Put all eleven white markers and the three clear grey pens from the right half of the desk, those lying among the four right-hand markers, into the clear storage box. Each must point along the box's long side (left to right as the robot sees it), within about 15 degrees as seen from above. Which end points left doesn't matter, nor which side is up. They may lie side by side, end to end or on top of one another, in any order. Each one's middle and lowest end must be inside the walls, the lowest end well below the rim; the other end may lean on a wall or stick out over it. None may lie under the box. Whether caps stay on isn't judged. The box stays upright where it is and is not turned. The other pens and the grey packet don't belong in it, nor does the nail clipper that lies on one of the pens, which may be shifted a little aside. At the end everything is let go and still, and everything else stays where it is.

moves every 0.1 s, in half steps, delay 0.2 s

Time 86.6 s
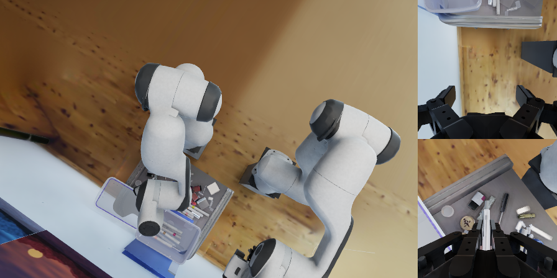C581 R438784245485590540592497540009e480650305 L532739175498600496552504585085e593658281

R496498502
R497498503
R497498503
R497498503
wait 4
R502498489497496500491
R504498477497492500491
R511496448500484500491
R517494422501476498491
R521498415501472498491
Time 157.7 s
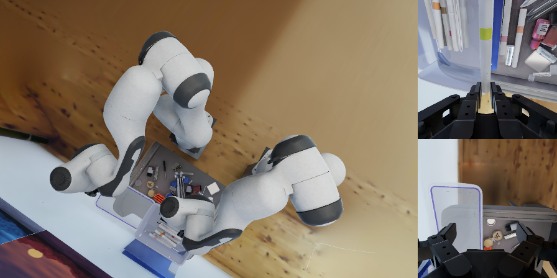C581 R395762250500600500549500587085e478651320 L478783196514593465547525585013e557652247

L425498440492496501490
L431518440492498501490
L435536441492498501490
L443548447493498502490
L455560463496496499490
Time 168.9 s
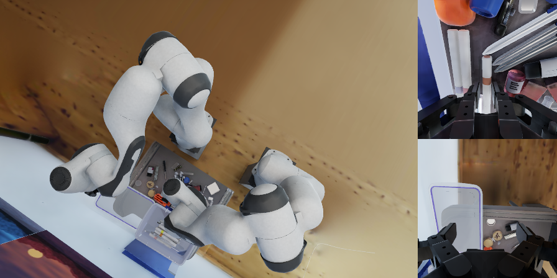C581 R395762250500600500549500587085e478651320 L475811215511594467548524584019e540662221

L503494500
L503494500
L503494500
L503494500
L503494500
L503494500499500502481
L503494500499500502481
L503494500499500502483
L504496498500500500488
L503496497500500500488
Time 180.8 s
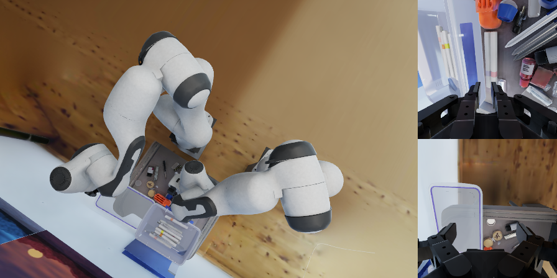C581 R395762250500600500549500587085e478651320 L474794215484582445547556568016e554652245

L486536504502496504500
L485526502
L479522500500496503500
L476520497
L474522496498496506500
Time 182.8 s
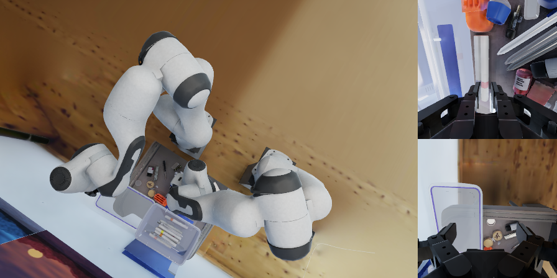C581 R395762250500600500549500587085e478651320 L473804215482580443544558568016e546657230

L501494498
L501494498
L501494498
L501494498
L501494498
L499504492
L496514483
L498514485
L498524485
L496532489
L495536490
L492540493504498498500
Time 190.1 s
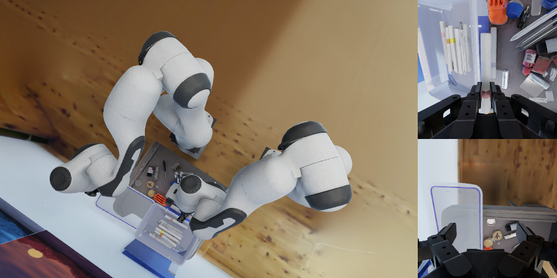C581 R395762250500600500549500587085e478651320 L475783211488590459548541578011e564651259

L496500499
L494498498
L494496498
L494496498
L497498497
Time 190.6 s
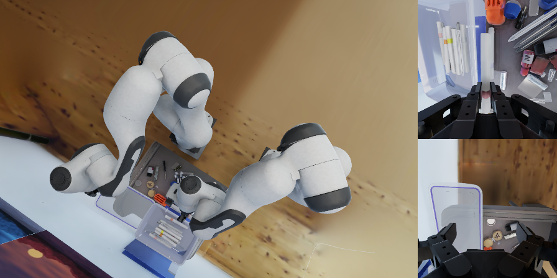C581 R395762250500600500549500587085e478651320 L475784211489591460548541578011e564651258

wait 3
L495500488503500497490
L487498478507500495490
L470498455515500492490
L456498438522500490490
L456502441522500490490
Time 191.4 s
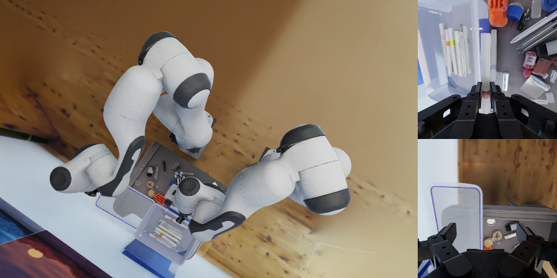C581 R395762250500600500549500587085e478651320 L473783209489592462548539578011e562651254

L450506438526500488490
L445506439527500487490
L439504433529502488490
L450500451521500492490
L451518452519500493490
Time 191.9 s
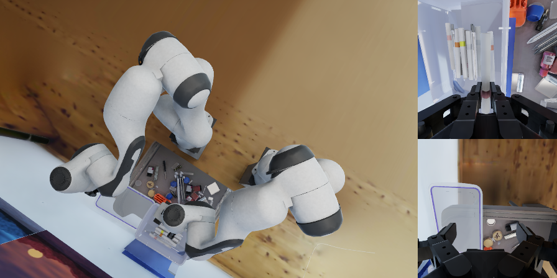C581 R395762250500600500549500587085e478651320 L464783195496597477551521583011e555653240

L453534454519498493490
L454540455521498492490
L462552464515496495490
L472558478510496498490
L481556489
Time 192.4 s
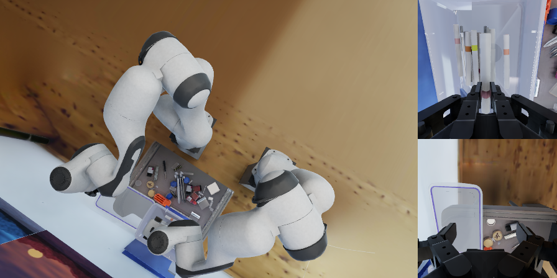C581 R395762250500600500549500587085e478651320 L458788187500599487551511585011e548657227

L486544495500498500490
L484526497
L481516497495496503490
L480508499493496505490
L480506499493496505490
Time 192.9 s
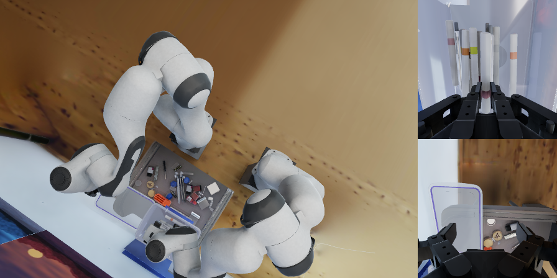C581 R395762250500600500549500587085e478651320 L458800185503600492550505586011e542663217

L482506500493496505490
L483508498493496505490
L483506498493496505490
L481506497493498505490
L481500497495498503514
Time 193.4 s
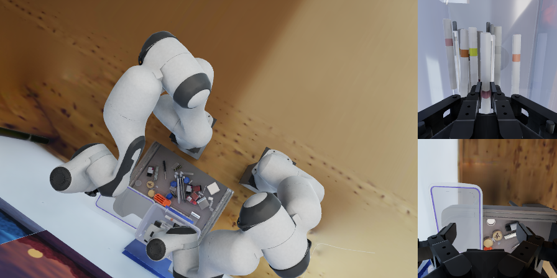C581 R395762250500600500549500587085e478651320 L458803185502600492550506587011e541664216

L481494497495498503511
L483490498493498505511
L483488498493498505500
L484488500493498505500
L486488501495498503500
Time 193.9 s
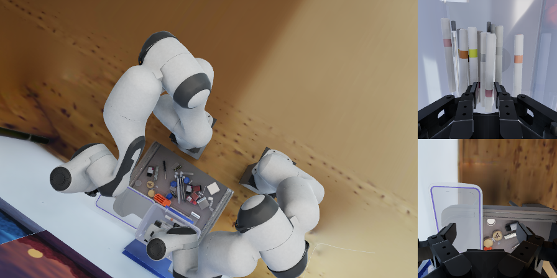C581 R395762250500600500549500587085e478651320 L457804185502600492550506586023e540665215

L492490501
L498492499
L503494497
L505496497
L505496497
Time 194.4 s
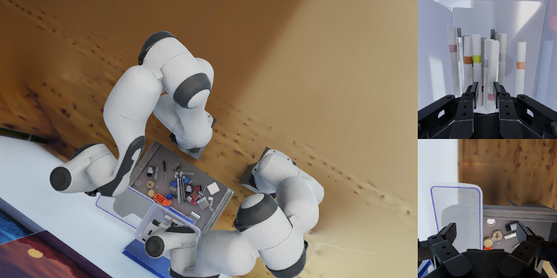C581 R395762250500600500549500587085e478651320 L455803185501599490549509587023e539665215

L506496500
L504494501
L503494503
L503494503
L503496503
L505498504
L505498504
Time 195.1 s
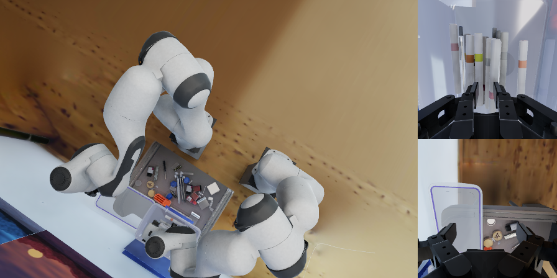C581 R395762250500600500549500587085e478651320 L455803184501599489549509587023e540665215

L506500505
L505500504
L505500504
hold
hold
hold
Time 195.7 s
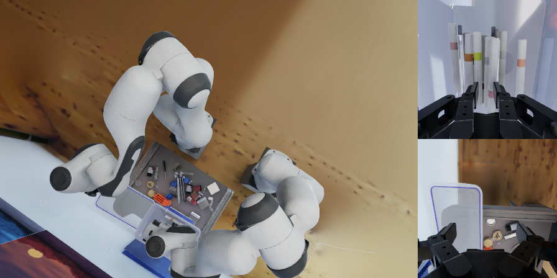C581 R395762250500600500549500587085e478651320 L456803185501599489549509587023e540665216

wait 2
L500490500
L499478502
L500446503502502501500
L505416507503506500500
L520392520497510500500
L533380529490512502500
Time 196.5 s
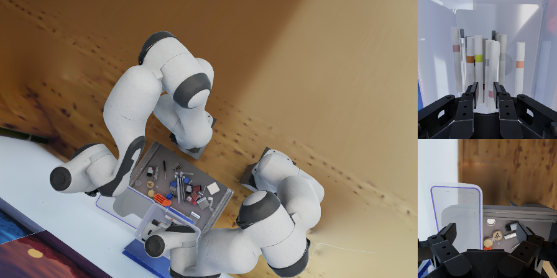C581 R395762250500600500549500587085e478651320 L454798186499599489549510586023e543662220

L552410550478510507494
L566446568468506512494
L559478560474502512494
L560496565473498513500
L554500566470496516500
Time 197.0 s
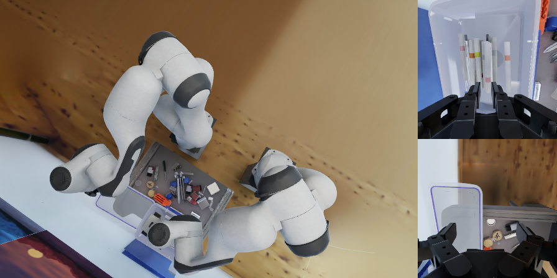C581 R395762250500600500549500587085e478651320 L459783194493597476553524582017e552654235

L538498551476496516500
L538502557474498517500
L539502558469498518500
L530500548476498516500
L528520543476500516500
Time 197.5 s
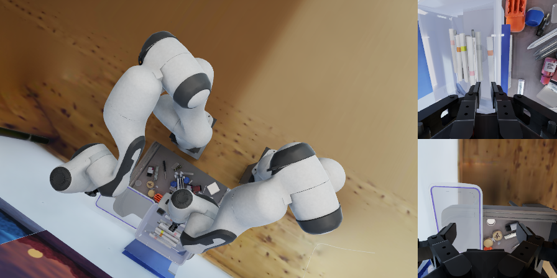C581 R395762250500600500549500587085e478651320 L468785205485590459548543576016e558651247

L523534531474502515500
L520546526474500515500
L510538516484498510500
L494542510491500508500
L483546501495500506500
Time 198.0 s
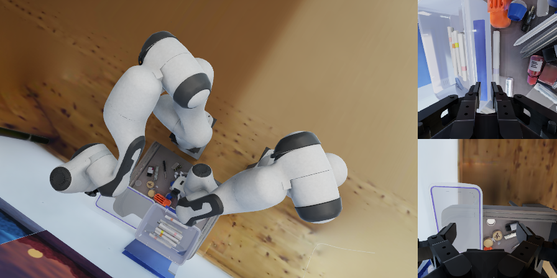C581 R395762250500600500549500587085e478651320 L476790213476579444544560567016e558651251

L480552496496498505500
L477554499
L472550505503498503500
L466542505502498504500
L466532505
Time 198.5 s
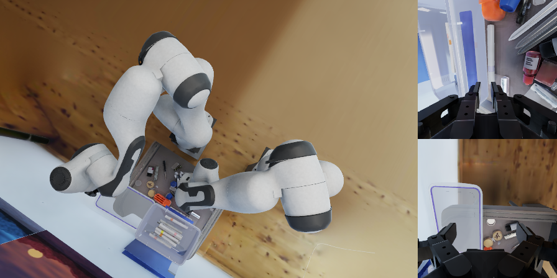C581 R395762250500600500549500587085e478651320 L478797213474575439543566562016e554652245

L465528504
L465526504
L465526501502500504500
L466526499
L467524501
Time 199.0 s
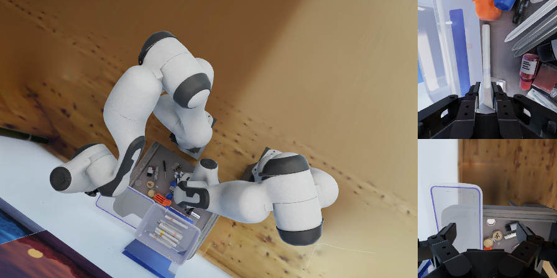C581 R395762250500600500549500587085e478651320 L477800212473574438542567562016e550654238

L469520502
L469516502
L470514501
L473512500
L473514500
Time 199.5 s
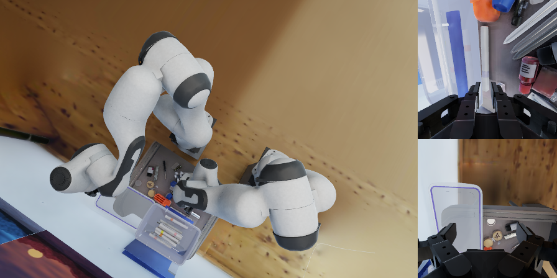C581 R395762250500600500549500587085e478651320 L476801212473574438542567562016e548655235

L477514502
L485516505
L493516508
L500510506
L503504503
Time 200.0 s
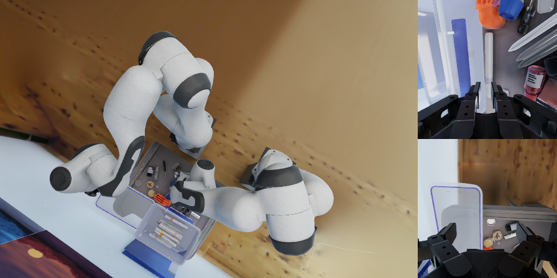C581 R395762250500600500549500587085e478651320 L472802212472574439541567562016e546656233

L503496500
L501492498
L501492498
L501492498
L501492498
L501492498
L501492498
L501492498
L501492498
L498500490496500502500
L496508483
L493518478
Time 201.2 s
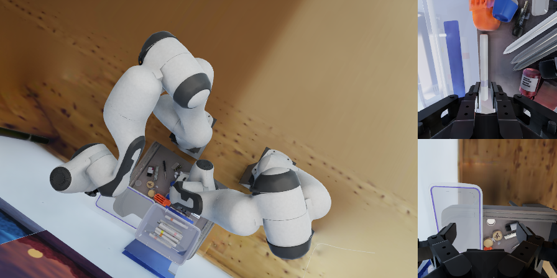C581 R395762250500600500549500587085e478651320 L472803212472574439541567562016e545657230

L493528478
L493536481
L492540488
L490544494505496497500
L490546496507496498500
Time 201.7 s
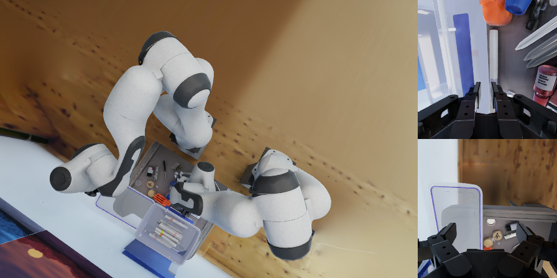C581 R395762250500600500549500587085e478651320 L472803207471571436540570559016e544658229

L490544499507496498500
L492542501507498498500
L493538499507498498500
L493536499507498498500
L494534498505496497500
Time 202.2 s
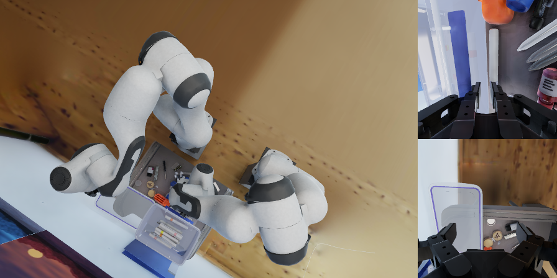C581 R395762250500600500549500587085e478651320 L471806206471571436540570559016e543659226

L494532498505496497500
L496532499505496497500
L494532500505496497500
L496532499505498497500
L496532499505498497500
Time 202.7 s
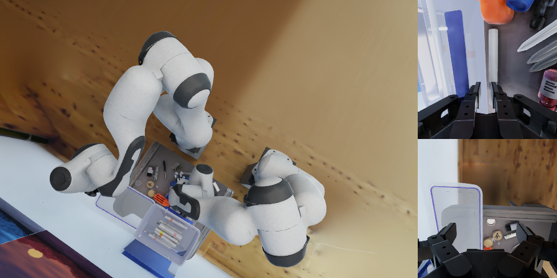C581 R395762250500600500549500587085e478651320 L471806206471571436540569560016e542660224

L496532499505498497500
L496530499505496497500
L497526503505498497500
L499518504
L500510506
